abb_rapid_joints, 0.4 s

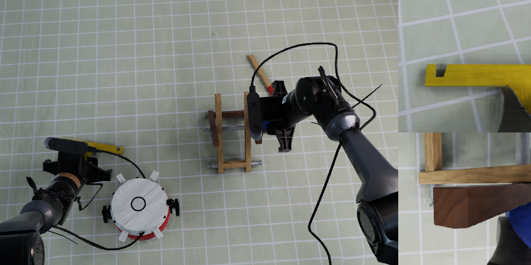R joints 17 111 -87 17 57 -84, 401 -120 88, 13 26 -96, 99 3 14, 20. L joints 3 100 -31 26 -23 -14, 374 274 15, 70 -14 -70, -20 -98 0, 23. Camera -5 42 1074, 37 -2 -93, -4 -100 0
T_ROB_R: MoveAbsJ [16.9,110.5,-86.6,17.3,56.9,-83.6], vmax, fine, tool0;
T_ROB_R: g_MoveTo 19.6;
T_ROB_L: MoveAbsJ [2.5,100.4,-31.2,26.1,-22.6,-14.5], vmax, fine, tool0;
T_ROB_L: g_MoveTo 23.4;

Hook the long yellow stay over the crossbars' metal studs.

T_ROB_R: g_MoveTo 0.0;
T_ROB_L: MoveAbsJ [2.5,93.2,-33.5,43.7,-14.1,-32.6], vmax, fine, tool0;
T_ROB_L: g_MoveTo 0.0;
